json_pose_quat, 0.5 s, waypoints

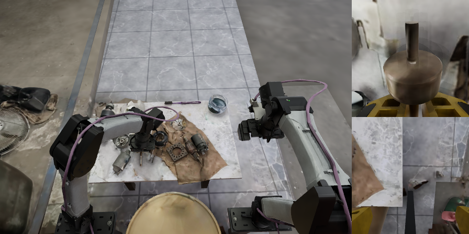R 248 -307 182, 23 0 -97, 4 -100 1, 81. L 282 130 18, 4 19 -98, 8 -98 -18, 9. Camera -122 -24 846, 57 0 -82, -3 -100 -2
{"right": {"position": [0.248, -0.307, 0.182], "rotation": [0.003, 0.993, 0.023, 0.115], "gripper": 0.081}, "left": {"position": [0.282, 0.130, 0.018], "rotation": [0.093, -0.995, -0.036, -0.023], "gripper": 0.009}}

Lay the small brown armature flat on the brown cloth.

{"left": {"position": [0.283, 0.130, 0.018], "rotation": [0.093, -0.995, -0.036, -0.024], "gripper": 0.021}}
